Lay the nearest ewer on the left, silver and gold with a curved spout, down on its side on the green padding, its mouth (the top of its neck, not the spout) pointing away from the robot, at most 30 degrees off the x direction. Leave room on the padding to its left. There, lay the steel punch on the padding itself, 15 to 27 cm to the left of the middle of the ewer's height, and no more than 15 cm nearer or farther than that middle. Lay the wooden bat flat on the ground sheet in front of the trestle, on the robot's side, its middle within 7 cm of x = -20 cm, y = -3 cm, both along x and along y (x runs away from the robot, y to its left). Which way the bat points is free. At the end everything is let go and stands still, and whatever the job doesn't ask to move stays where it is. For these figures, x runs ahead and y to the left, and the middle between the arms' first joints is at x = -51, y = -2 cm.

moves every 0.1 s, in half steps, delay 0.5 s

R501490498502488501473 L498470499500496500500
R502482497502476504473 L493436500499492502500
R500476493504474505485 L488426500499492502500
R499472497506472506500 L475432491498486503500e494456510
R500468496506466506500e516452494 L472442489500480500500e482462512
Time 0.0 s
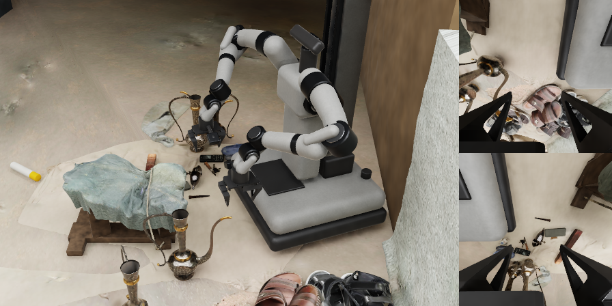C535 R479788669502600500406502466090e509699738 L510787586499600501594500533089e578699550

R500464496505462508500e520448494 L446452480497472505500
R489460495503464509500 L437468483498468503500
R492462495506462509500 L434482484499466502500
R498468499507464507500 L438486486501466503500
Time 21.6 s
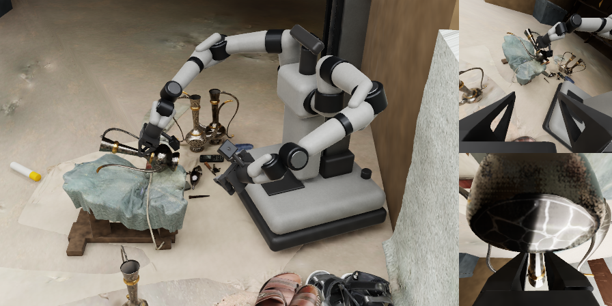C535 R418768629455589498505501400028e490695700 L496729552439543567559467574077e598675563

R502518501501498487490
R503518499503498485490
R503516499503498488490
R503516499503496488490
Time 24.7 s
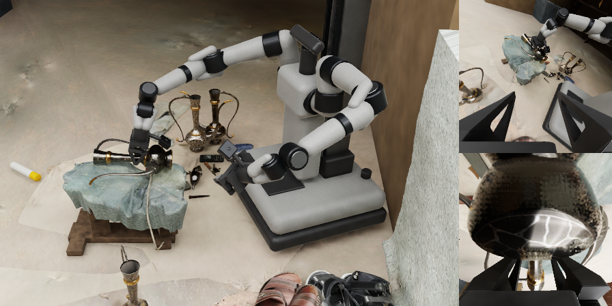C535 R416774628476597498505499400055e487701685 L496729552439543567559467574077e598675563

R512406508
R522388510497498501500
R531408525500498500500
R549458541503498495500
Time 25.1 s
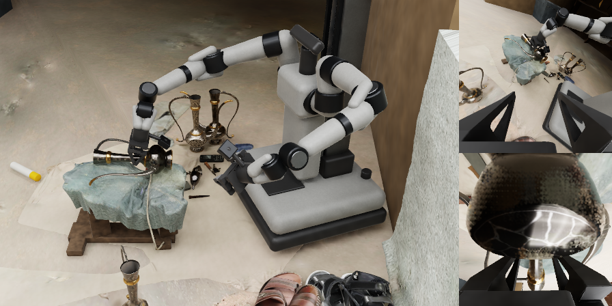C535 R415774628476597498505500400055e488700686 L496729552439543567559467574077e598675563

R556484546
R548492543500502496500
R548494540499502494500
R552498538496502495500
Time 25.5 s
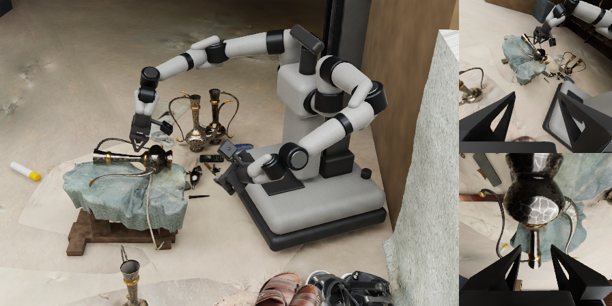C535 R421755629476597498508500400055e490692692 L496729552439543567559467574077e598675563

R559502541498500496500
R537502528
R536498525498502496500
R549500531496500495500
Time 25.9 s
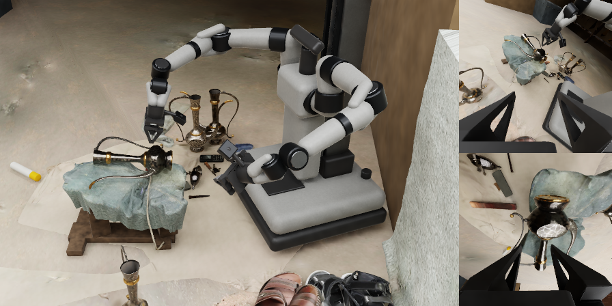C535 R432754637480598500509502400055e494685704 L496729552439543567559467574077e598675563

R565504535497498493500
R538502527
R536502525495502497500
R547506530496500495500
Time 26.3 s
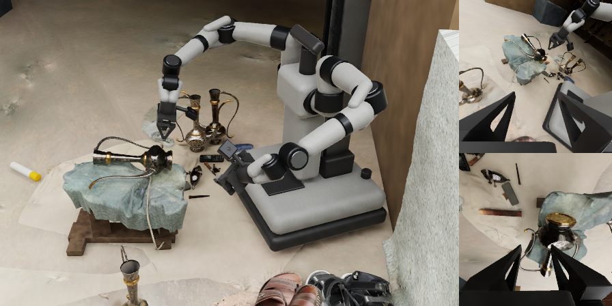C535 R442755645482598501509502400055e500681713 L496729552439543567559467574077e598675563

R562510537499498494500
R547526538497500493500
R535540534497500493500
R523540531
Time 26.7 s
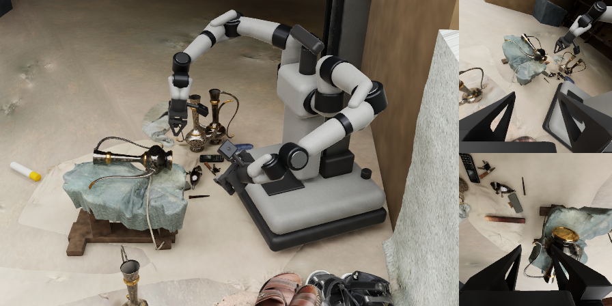C535 R452756651485599500511502401055e505678720 L496729552439543567559467574077e598675563

R514552523499500494500
R502562516498498496500
R499574521499500494500
R501548513
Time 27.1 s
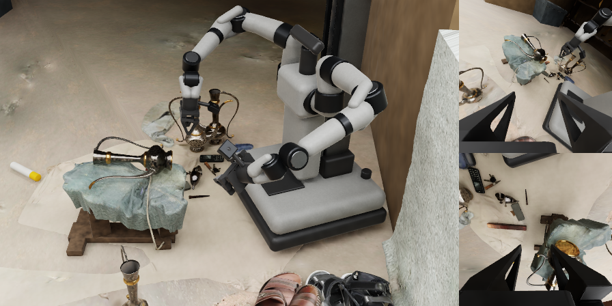C535 R462761659489599500514501401055e510677726 L496729552439543567559467574077e598675563

R497546508498500496500e483530504
R492558509498498496500e480536501
R501578517498498492500
R504558517500500493500
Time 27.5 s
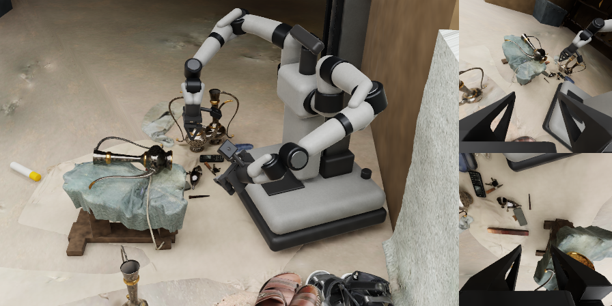C535 R464772664493600501515502401055e509681728 L496729552439543567559467574077e598675563

R506552506
R500562507498496496500
R501576513499498494500
R503554509
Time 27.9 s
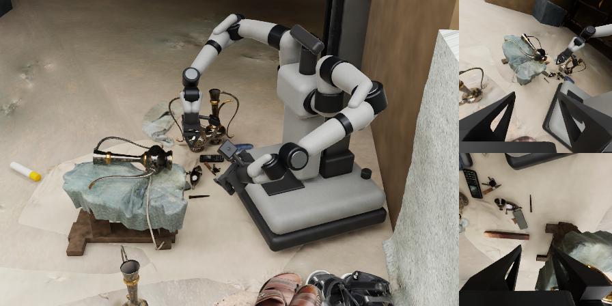C535 R462783667495600501515501401055e506686728 L496729552439543567559467574077e598675563

R506552502
R501562503497498498500
R504578505
R506554502
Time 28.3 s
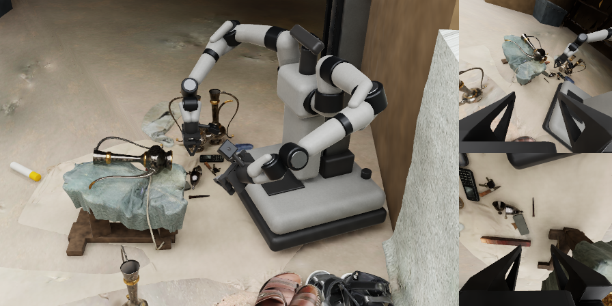C535 R462795670497600501516501401055e503692727 L496729552439543567559467574077e598675563

R508552495
R502562497
R507574500
R512554496
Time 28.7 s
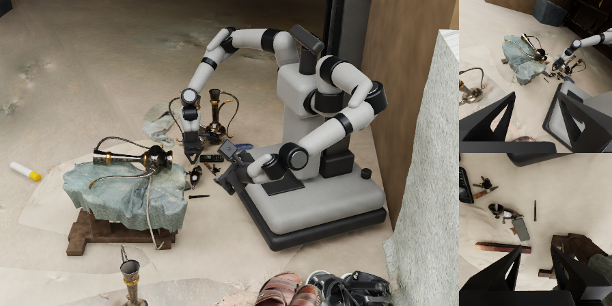C535 R463807672499600501517501402055e500699725 L496729552439543567559467574077e598675563

R509544494
R500540496
R503540499
R505532496
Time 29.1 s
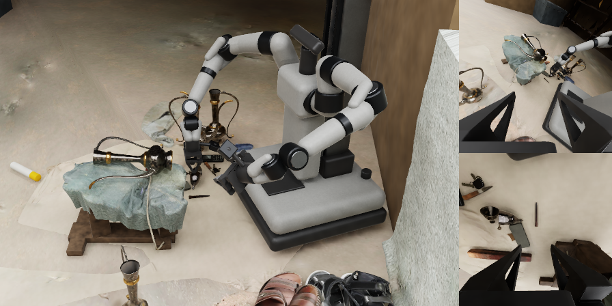C535 R464818673500600501517501402055e498706723 L496729552439543567559467574077e598675563

R500524493
R499520494
R499516494
R499514494
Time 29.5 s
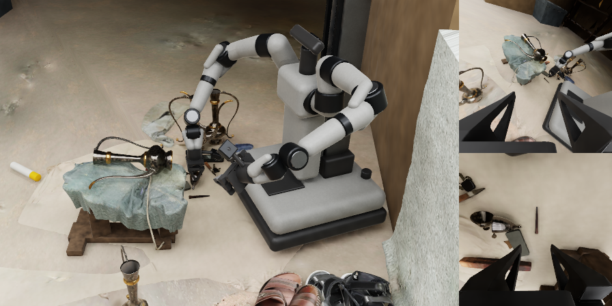C535 R466827673500600501518501402055e497711721 L496729552439543567559467574077e598675563

R497514493
R497512493
R499512494
R498510496
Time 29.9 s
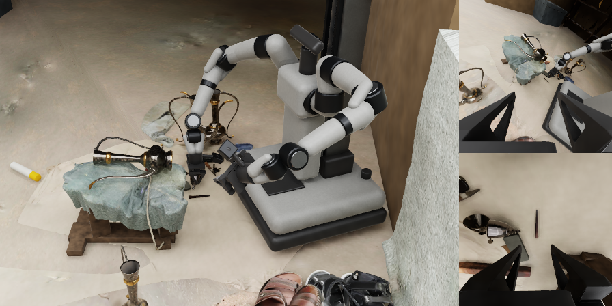C535 R466830673500600501518501402055e496714720 L496729552439543567559467574077e598675563

R498508496
R496504495
R497502493
R496500495
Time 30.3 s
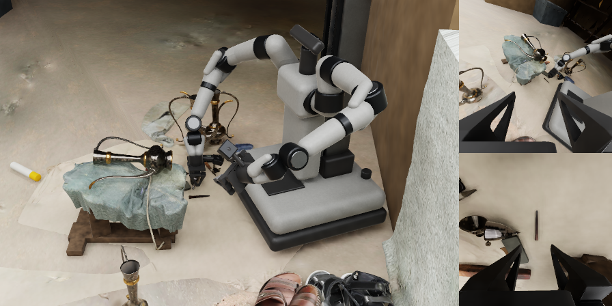C535 R467833673500600501518501402055e496716720 L496729552439543567559467574077e598675563

R496502495
R498502496
hold
hold
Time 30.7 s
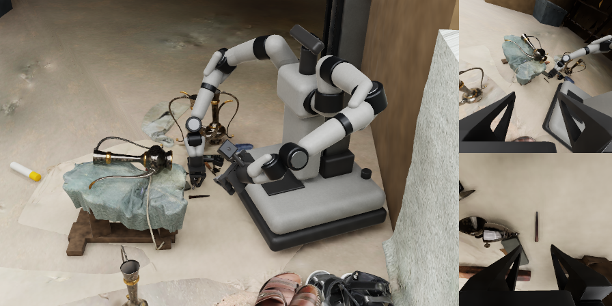C535 R467833673500600501518501402055e496717720 L496729552439543567559467574077e598675563

hold
hold
R498530499500500500480
R497552498500500500480
R504560498501500498490
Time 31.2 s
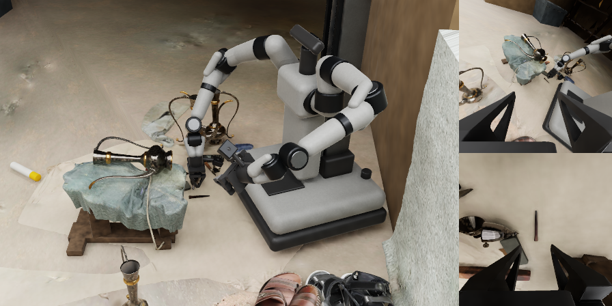C535 R466834672500600500517500402055e496718719 L496729552439543567559467574077e598675563

R509544494
R503532495
R499528497
R498524499
R504522498
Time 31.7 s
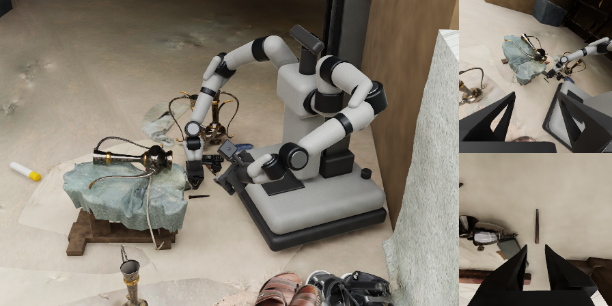C535 R465841673500600501517501401034e495722717 L496729552439543567559467574077e598675563

R502516497
R499510497
R498508499
R498510499
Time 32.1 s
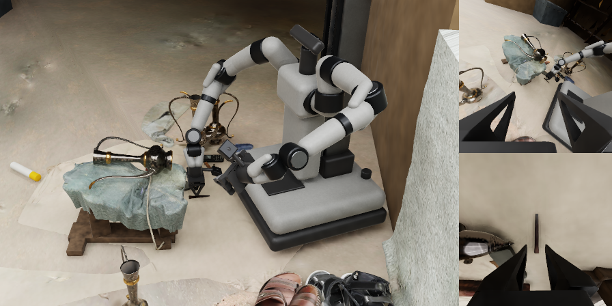C535 R465847673500600500517500401034e495727714 L496729552439543567559467574077e598675563

R501512498
R504512498
R504508498
hold
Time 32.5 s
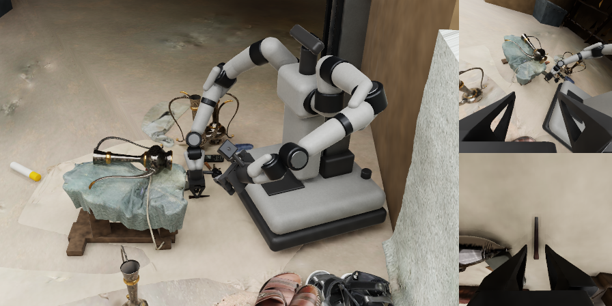C535 R465850672500600500517500401034e495730713 L496729552439543567559467574077e598675563

hold
hold
hold
R500500500500500500467
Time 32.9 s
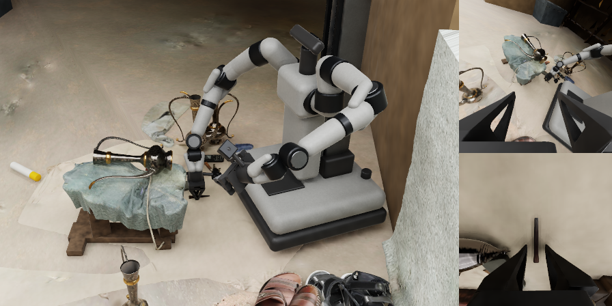C535 R466852672500600500517500401034e495731712 L496729552439543567559467574077e598675563

R500500500500500500467
R500500500500500500482
R500500500500500500492
R500500500500500500492
R500500500500500500492
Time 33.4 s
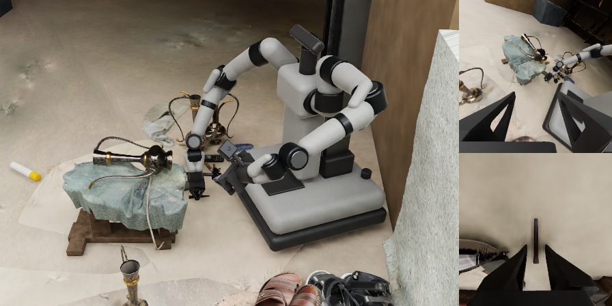C535 R466852672500600500517500401027e495731712 L496729552439543567559467574077e598675563

R497454498
R493408493
R488382482
R488384485503504507492
R514396471502504504492
R527404458502504504492
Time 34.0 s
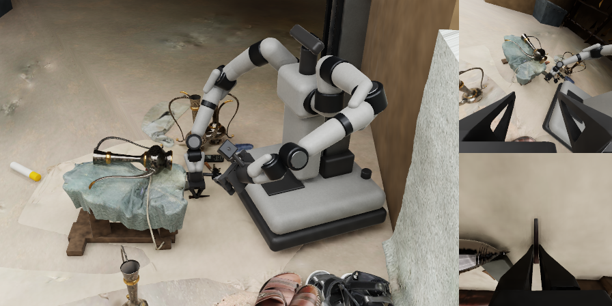C535 R467850671501600499518499402010e495728713 L496729552439543567559467574077e598675563

R528404454501504506492
R525400450501506506492
R526402452501506506492
R527404451501504506492
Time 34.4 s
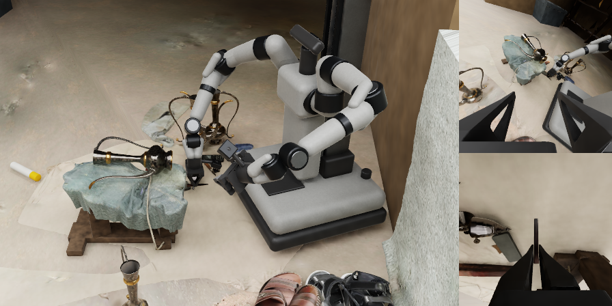C535 R467827665499600498517499401010e496714719 L496729552439543567559467574077e598675563

R529408447502504504492
R526410445502506504492
R517418433501504506492
R508424422501504506492
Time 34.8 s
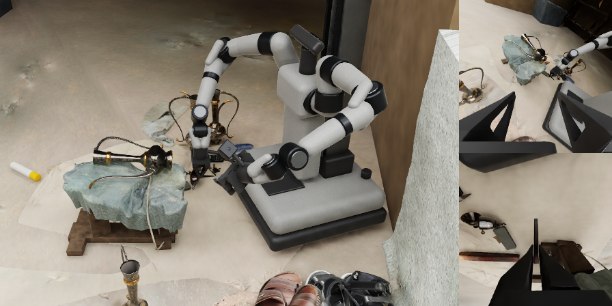C535 R473808653495600498515499401010e497704721 L496729552439543567559467574077e598675563

R505444422501502503492
R502460430501502503492
R498468437
R498480463
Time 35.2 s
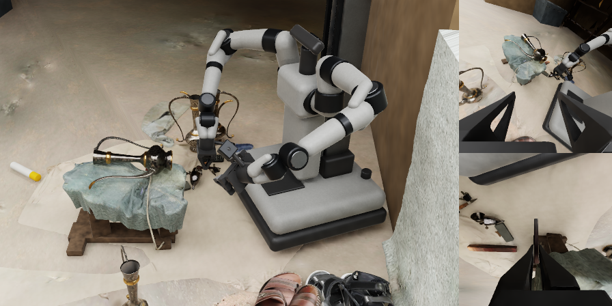C535 R477791642491600499511500401010e497697719 L496729552439543567559467574077e598675563

R497478460502502501492
R496476450503504502492
R492468435
R502476456
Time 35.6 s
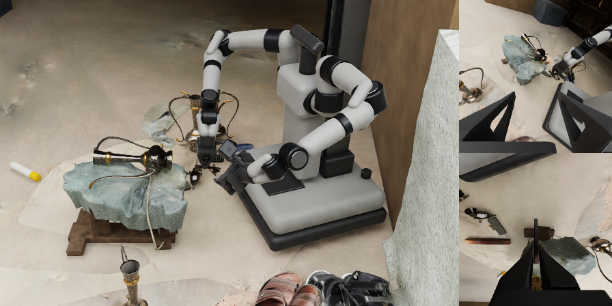C535 R477781627489599498510499400010e494695711 L496729552439543567559467574077e598675563

R492486461502502501492
R480486454
R476482444501504503492
R475492446
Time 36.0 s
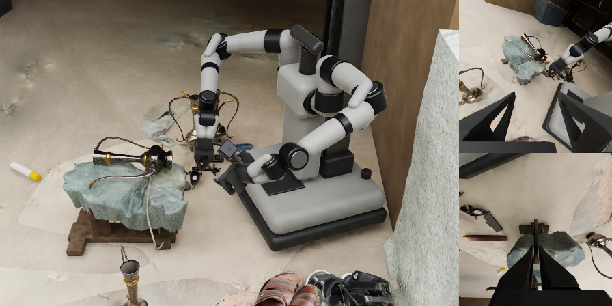C535 R475776616487599498509499400010e491696704 L496729552439543567559467574077e598675563

R461502453503500502492
R452506460
R454512461503500502492
R453520462502500501492
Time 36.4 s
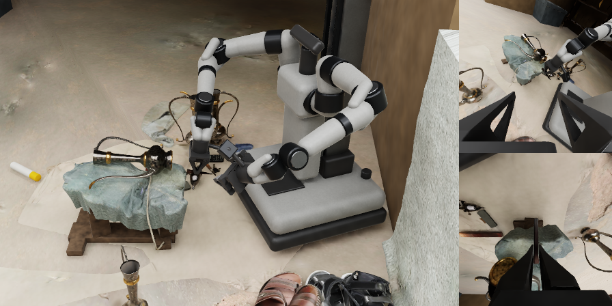C535 R470772606484599498506499400010e489698695 L496729552439543567559467574077e598675563

R453522465502500501492
R474514478
R481518481
R480522480502498501492
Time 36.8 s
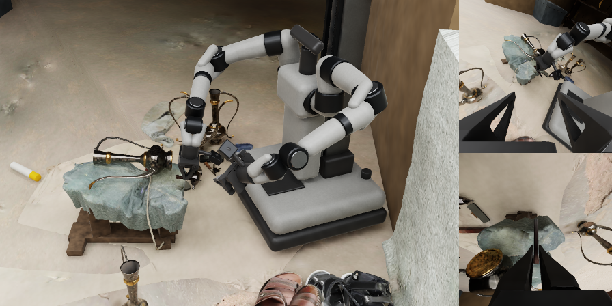C535 R460773597482598498505499400010e488701685 L496729552439543567559467574077e598675563

R476526482
R485520486
R494516487
R498516492
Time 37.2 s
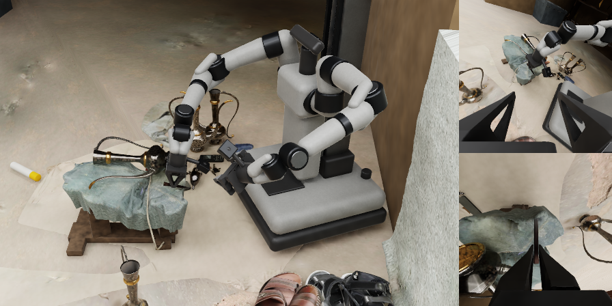C535 R452776592482598499504500400010e489705677 L496729552439543567559467574077e598675563

R499516494
R499514497
R499510497
R501510498
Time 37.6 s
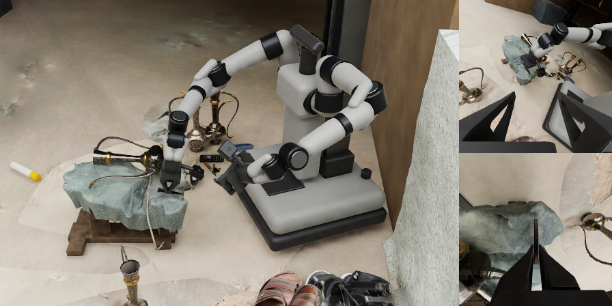C535 R447781590481598500503500400010e489708671 L496729552439543567559467574077e598675563

R501510498
R503510499
R503508499
R503506499
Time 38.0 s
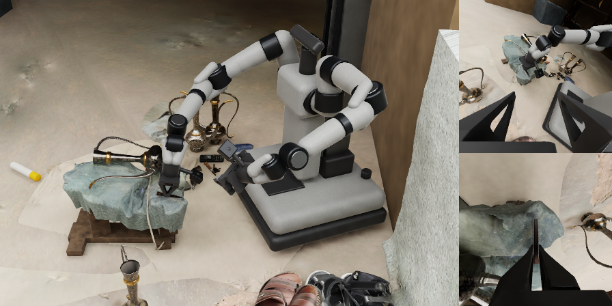C535 R447783589481598500503500400010e490710670 L496729552439543567559467574077e598675563

R503504499
hold
hold
hold
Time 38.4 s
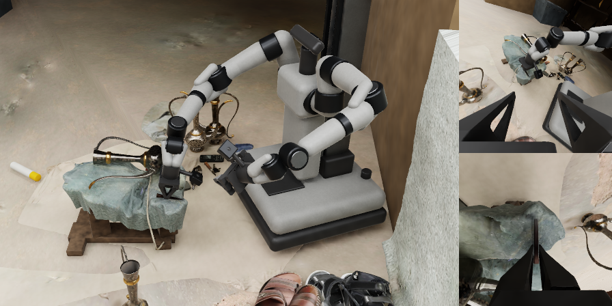C535 R446785589481598500503500400010e490711669 L496729552439543567559467574077e598675563

hold
R502500501500500500524
R502500501500500500524
R500500500500500500519
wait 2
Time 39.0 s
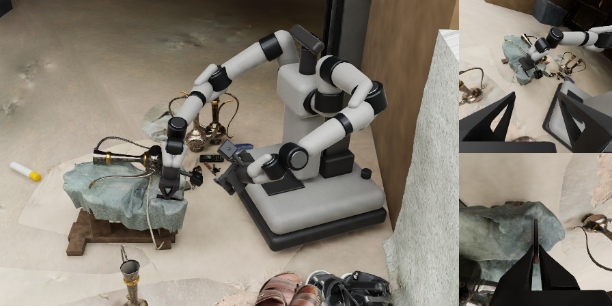C535 R447785589481598500504500400010e490711669 L496729552439543567559467574077e598675563

hold
hold
R515460507500504500500
R529420514500508500500
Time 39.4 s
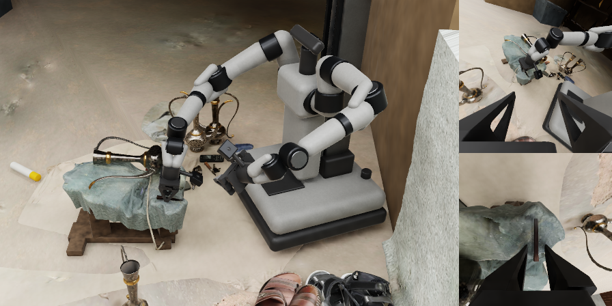C535 R447785589481598500504500400032e490710670 L496729552439543567559467574077e598675563

R540412533500516500500
R543432556500524500500
R547470571504526498500
R543484570504524498500
R543486563503522499500
R527490543503516499500e508466531
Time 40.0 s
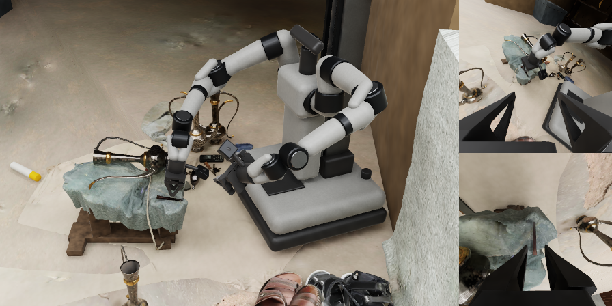C535 R454773589481598497500497400032e489705676 L496729552439543567559467574077e598675563

R528490542501516498500e510464528
R535486549498520499500
R547484556499522497500
R527492539501516498500
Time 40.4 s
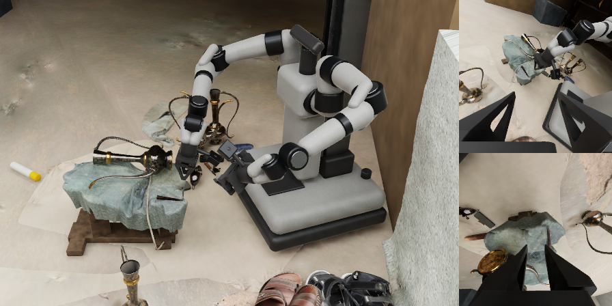C535 R463769599482598500486498401032e489698687 L496729552439543567559467574077e598675563

R518496545500516500500
R523496560498522499500
R526498567499524497500
R504502567501524498500
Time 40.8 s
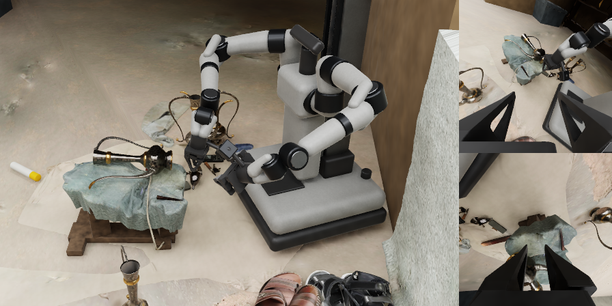C535 R472766610484599503473498404032e491692696 L496729552439543567559467574077e598675563

R494508572499524497500
R490514575499524497500
R486516574499524497500
R482518572499524497500
